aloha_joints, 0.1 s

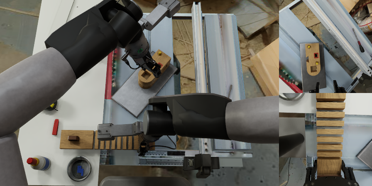R joints 107 13 -125 -104 91 46 9, 313 32 29, -1 16 -99, 100 0 -1, 60. L joints -115 11 125 -66 -134 66 -4, 498 4 171, -1 -25 -97, -64 -74 20, 38. Camera 172 32 909, 33 0 -95, 1 -100 0
[-2.006, 0.191, 2.182, -1.143, -2.340, 1.156, -0.071, 0.54, 1.863, 0.229, -2.184, -1.823, 1.584, 0.797, 0.153, 0.85]

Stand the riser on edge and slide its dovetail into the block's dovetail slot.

[-2.091, 0.354, 2.169, -1.336, -2.290, 1.081, -0.196, 0.52, 1.954, 0.311, -2.171, -1.916, 1.532, 0.778, 0.150, 0.27]
